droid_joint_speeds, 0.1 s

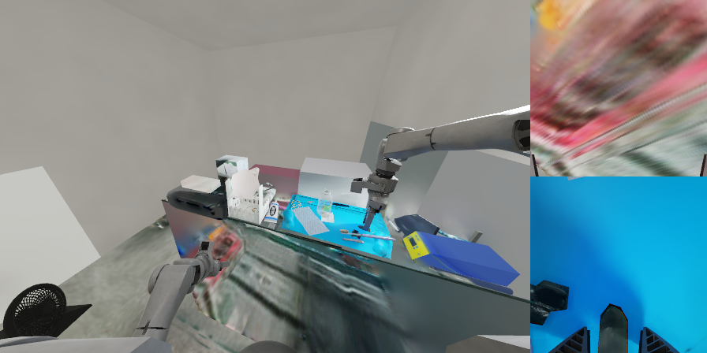R joints 51 -54 -140 -83 44 -46 60, 405 -421 24, 1 -1 -100, 84 -54 1, 36. L joints 84 3 -3 -120 -2 66 -2, 391 259 -204, 65 0 -76, 0 -100 0, 119. Base. Camera -110 24 490, 91 0 -41, 0 -100 0

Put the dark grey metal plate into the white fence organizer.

[-0.04, 0.00, 0.00, 0.02, 0.00, 0.02, -0.02, 0.70, 0.00, 0.00, 0.00, 0.00, 0.00, 0.00, 0.00, 0.01, 0.000, 0.000, 0.00]
